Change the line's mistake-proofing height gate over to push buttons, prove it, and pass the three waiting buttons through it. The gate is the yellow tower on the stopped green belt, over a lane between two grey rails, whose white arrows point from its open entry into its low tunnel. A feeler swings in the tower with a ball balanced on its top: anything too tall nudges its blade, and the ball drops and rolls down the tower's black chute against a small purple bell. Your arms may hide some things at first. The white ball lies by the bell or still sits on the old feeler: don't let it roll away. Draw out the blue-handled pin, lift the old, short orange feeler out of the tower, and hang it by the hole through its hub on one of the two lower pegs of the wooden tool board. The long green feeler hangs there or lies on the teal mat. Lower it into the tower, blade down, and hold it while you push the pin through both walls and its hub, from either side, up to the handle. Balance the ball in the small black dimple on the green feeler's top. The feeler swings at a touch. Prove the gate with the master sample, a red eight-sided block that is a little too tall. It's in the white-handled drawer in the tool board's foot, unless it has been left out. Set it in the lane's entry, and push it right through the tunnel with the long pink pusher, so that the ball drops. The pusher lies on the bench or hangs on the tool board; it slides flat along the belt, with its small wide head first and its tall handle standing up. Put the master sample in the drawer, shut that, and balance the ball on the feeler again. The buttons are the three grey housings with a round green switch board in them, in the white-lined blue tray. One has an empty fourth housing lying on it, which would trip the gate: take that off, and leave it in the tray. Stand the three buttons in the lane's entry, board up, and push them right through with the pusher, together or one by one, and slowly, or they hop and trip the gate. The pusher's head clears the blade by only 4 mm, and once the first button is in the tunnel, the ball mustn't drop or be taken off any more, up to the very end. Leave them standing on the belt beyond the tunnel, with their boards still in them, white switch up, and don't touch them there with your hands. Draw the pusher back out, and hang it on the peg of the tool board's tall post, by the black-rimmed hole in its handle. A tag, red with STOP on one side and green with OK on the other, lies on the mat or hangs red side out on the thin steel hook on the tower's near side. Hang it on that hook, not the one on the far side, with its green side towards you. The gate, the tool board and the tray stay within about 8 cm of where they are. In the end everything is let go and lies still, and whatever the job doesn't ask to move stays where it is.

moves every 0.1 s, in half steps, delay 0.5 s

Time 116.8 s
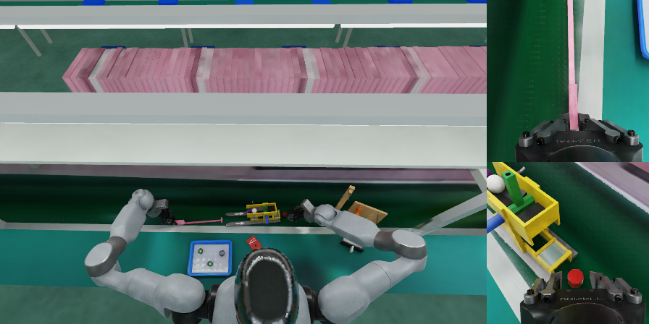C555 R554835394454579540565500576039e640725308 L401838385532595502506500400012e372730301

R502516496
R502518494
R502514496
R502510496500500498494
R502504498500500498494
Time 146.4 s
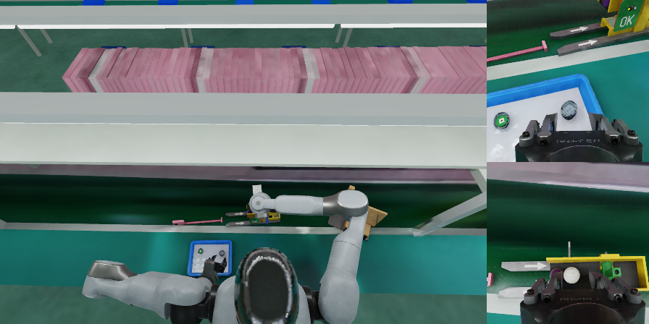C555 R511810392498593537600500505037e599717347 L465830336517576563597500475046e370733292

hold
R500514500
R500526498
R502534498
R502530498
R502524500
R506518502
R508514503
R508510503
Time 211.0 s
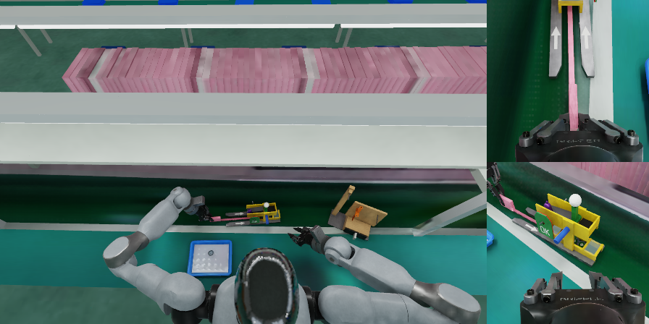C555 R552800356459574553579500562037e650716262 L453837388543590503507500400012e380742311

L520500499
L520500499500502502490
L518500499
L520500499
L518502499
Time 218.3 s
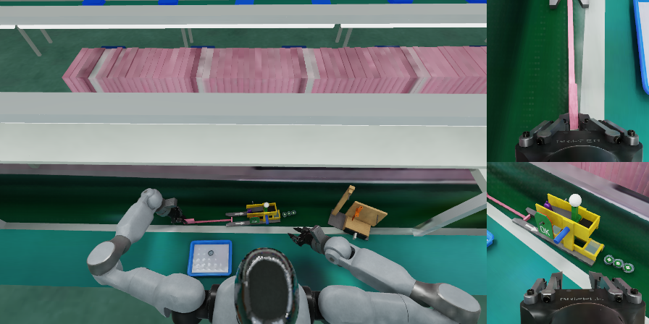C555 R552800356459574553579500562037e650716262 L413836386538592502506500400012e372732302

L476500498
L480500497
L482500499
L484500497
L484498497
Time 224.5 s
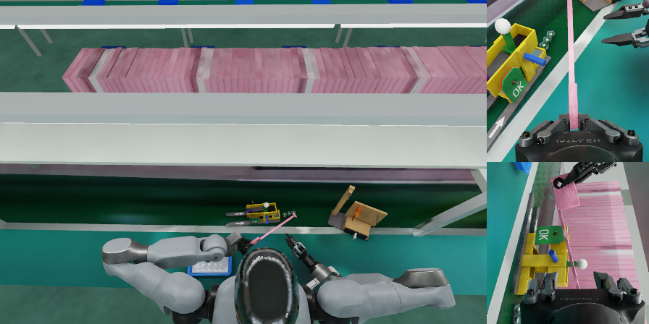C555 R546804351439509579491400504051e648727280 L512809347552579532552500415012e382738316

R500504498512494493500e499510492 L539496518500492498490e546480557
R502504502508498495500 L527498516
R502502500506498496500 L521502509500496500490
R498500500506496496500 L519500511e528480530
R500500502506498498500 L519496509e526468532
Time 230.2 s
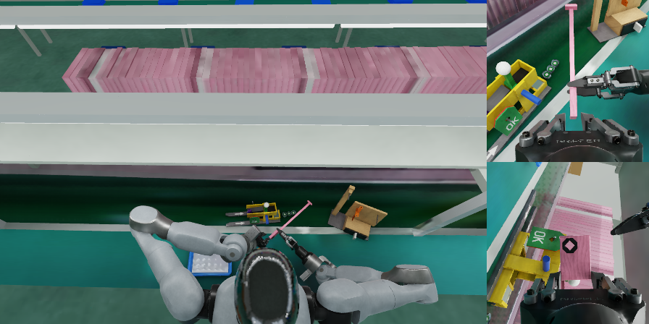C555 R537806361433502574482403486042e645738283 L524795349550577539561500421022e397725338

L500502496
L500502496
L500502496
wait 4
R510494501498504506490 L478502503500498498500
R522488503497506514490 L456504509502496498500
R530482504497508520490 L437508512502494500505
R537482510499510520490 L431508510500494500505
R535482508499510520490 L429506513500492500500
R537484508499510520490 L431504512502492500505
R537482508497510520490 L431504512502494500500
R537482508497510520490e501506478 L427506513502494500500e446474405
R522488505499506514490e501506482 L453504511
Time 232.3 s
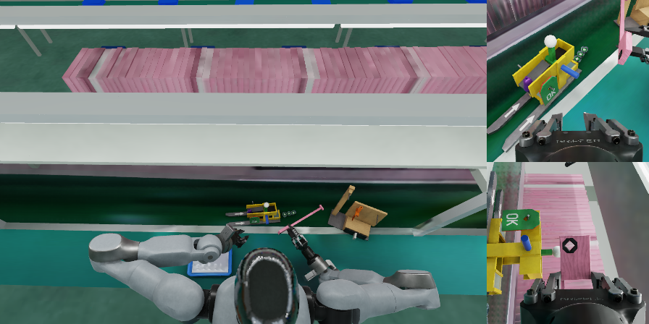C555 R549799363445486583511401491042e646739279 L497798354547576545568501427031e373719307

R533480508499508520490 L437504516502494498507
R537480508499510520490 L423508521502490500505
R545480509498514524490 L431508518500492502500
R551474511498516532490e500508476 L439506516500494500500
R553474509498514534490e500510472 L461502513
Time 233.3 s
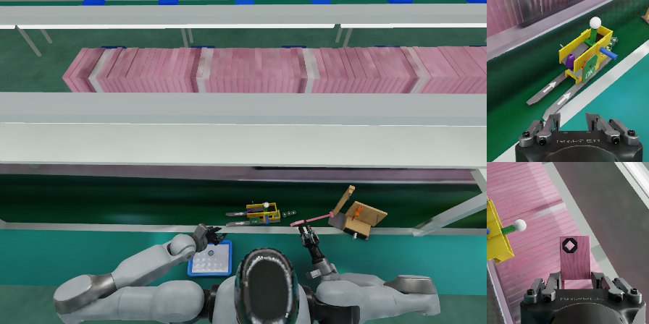C555 R569789367473472592550414489042e646741275 L469800359545574549574499433037e365715272

R553484509498516534490e498508470 L496500504
R555486509496516534490 L496500504
R553486509498516534490 L496500504
R553486511498516534490
R553490511498514534490e499502478
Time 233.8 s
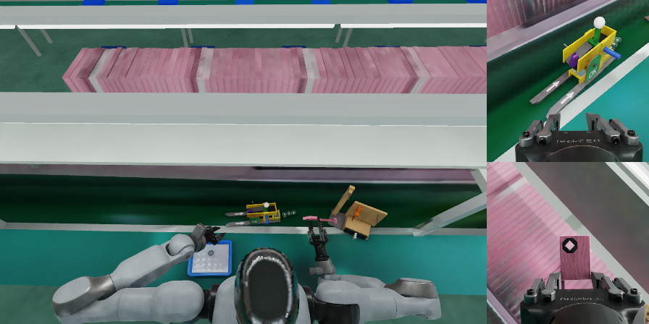C555 R582785369493470595570431483042e646742272 L470800359545574549574499433037e365714271

R553490511498514534490e500500474
R557494508498516534490
R553492509498516532490
R553490509498516532490
R547488509500514530490e501492482
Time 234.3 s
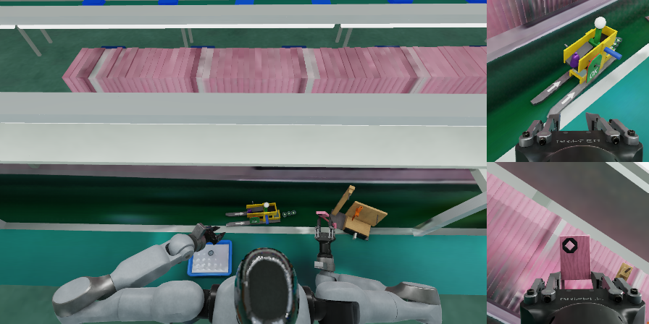C555 R595783372515475596585454475042e646742269 L469800359545574550574500433037e365714271

R531488508501510520490e499498478
R526494504499508516490
R524496504499508516490
R524492506501506514490
R520492507501504512490
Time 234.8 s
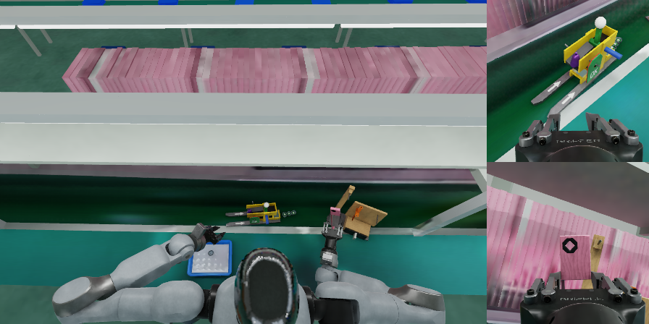C555 R609783374534486593591480463042e646741265 L469800359545574550574500433037e365714271

R516492505501504508490e499500482
R512492503501504508490e497508478
R514498501501504508490
R512496501501504508490
R512496503501504508490
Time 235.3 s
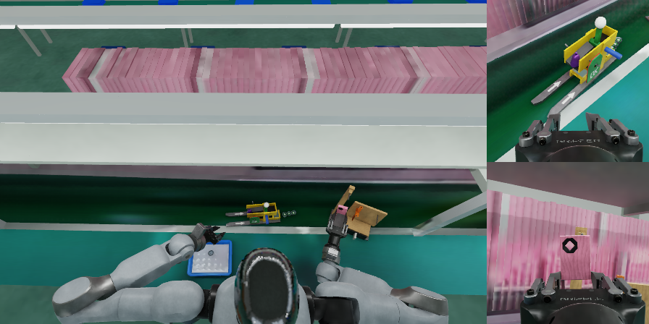C555 R615783375542493591590491458042e646739263 L469800359545574550574500433037e365714271

R510494503500502506490 Le500492506
R506492504e497504486 Le500492506
R502492502e497508486
hold
hold
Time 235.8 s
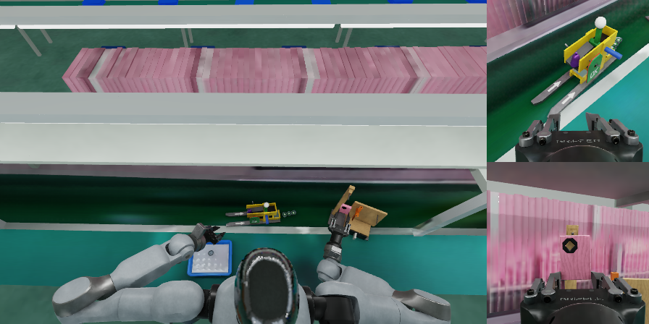C555 R618783375545496589589497455042e646739260 L469800359545574550574500433037e365714271

hold
hold
hold
hold
hold
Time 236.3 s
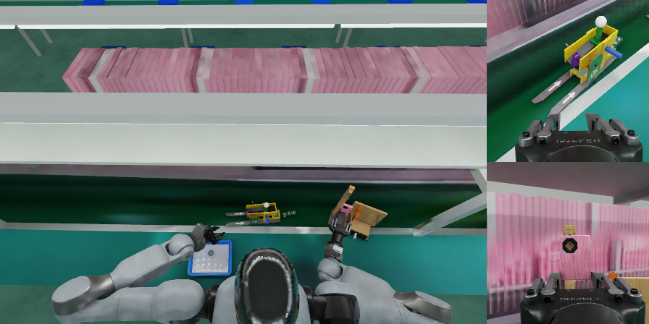C555 R618783375545497589589498455042e646739259 L469800359545574550574500433037e365713271

R505490510504502498490
R507480518508502497490
R514480523506502498490
R514486523504500498490
R514494525e491522485
R516500525e489528481
R515506511
R513504511
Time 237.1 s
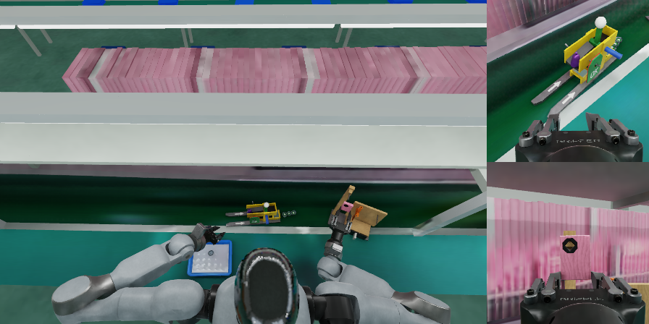C555 R620779379546493589589499454042e645742259 L469800359545574550574500433037e365713272

R509506513
R509502515e491520491
R507502510e491520489
R508504505
R508506507
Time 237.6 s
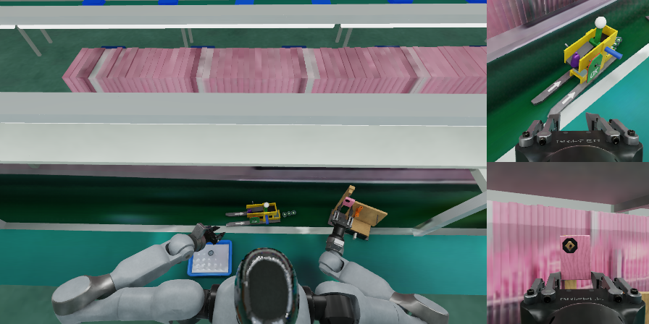C555 R622779383545492589589499454042e644745257 L469800359545574550574500433037e365713272

R509506511
R509504511
R505504508e494516494
R502502504e493512492
hold
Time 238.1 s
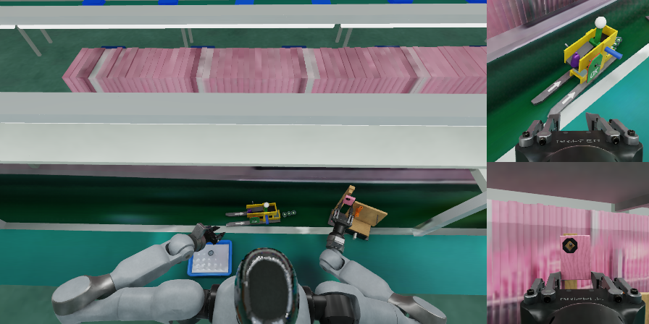C555 R623780385545492589589499454042e643748255 L469800359545574550574500433037e365713272

hold
hold
R500502500500500500517
R502502500500500500517
R500502500500500500516
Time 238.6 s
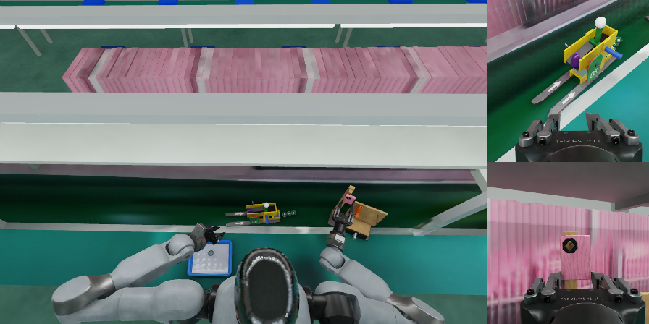C555 R624780387546492589589499454042e642749255 L469800359545574550574500433037e365713272

R500502500500500500506
hold
hold
hold
hold
R491498483
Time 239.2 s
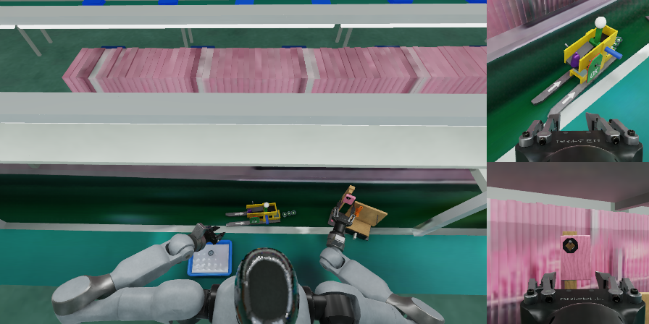C555 R624780387546492589589499454057e642749255 L469800359545574550574500433037e365713272

R482498465
R475500456
R475502458e494500470
R480502463e490506467
R486500471
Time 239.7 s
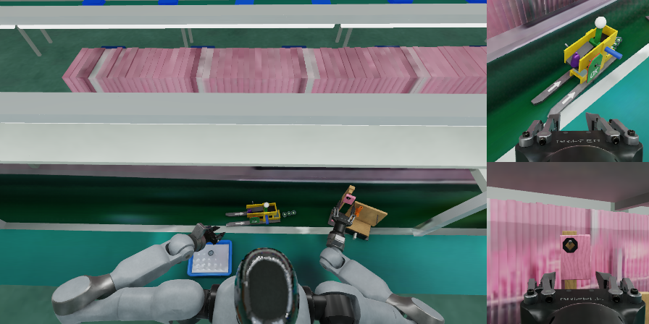C555 R624780386546491588589499454057e642749254 L469800359545574550574500433037e365713272

R491498483
R493498486
R493498484e488512475
R493498486e484516469
R495500486
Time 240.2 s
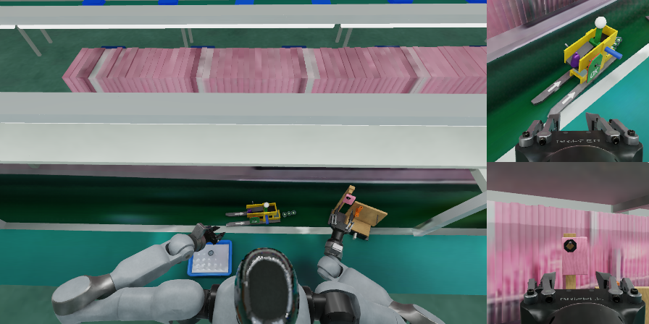C555 R618780376546492589589499454057e641749248 L469800359545574550574500433037e365713272

R495498488
R495498488
R495498488e486512475
R495498492e486514477
R500500494
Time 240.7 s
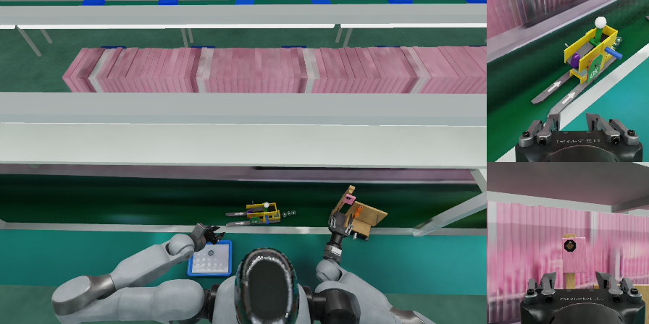C555 R617779373546492589589499454057e639750244 L469800359545574550574500433037e365713272

hold
hold
hold
hold
hold
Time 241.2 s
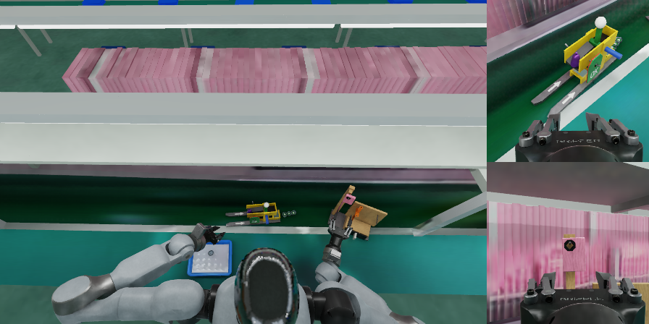C555 R616779371546492589589499454057e638751241 L469800359545574550574500433037e365713272

hold
hold
hold
hold
hold
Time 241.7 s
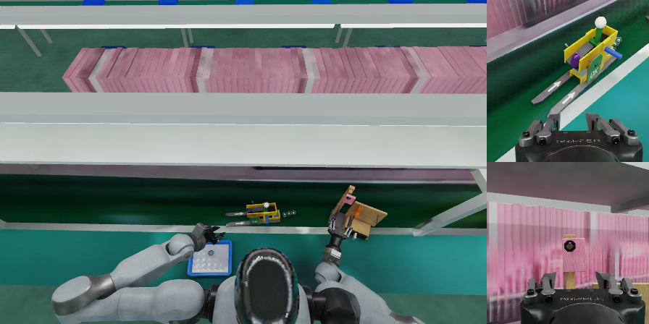C555 R616779371546492589589499454057e638751241 L469800359545574550574500433037e365713272

hold
hold
hold
hold
hold
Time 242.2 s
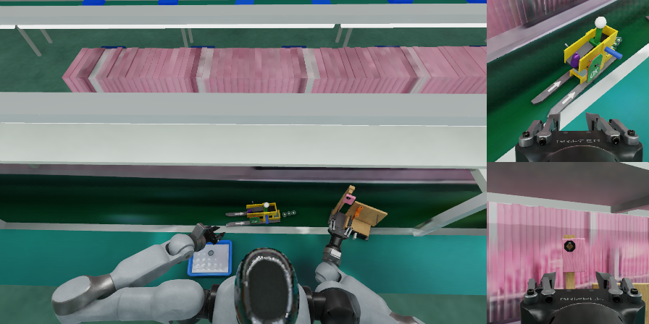C555 R616779371546492589589499454057e638751241 L469800359545574550574500433037e365713272

hold
hold
hold
hold
hold
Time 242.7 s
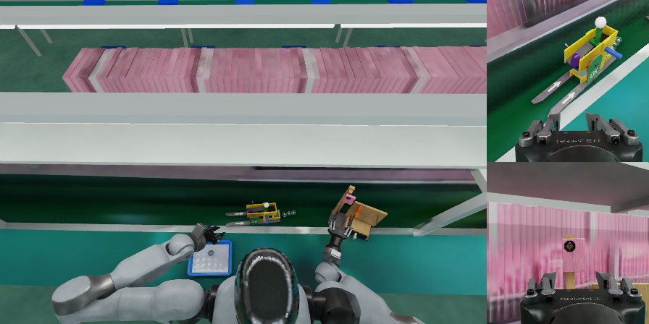C555 R616779371546492589589499454057e638751241 L469800359545574550574500433037e365713272

done
